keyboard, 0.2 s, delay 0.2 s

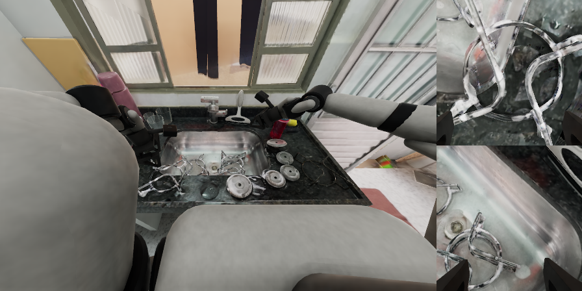R 176 341 484, -54 71 46, 65 1 76, 53. L -223 359 286, 16 99 2, 34 -4 -94, 75. Base. Camera 488, 1 72 69, 100 -1 0

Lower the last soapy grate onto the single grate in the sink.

L> a2 r1 s4 q1
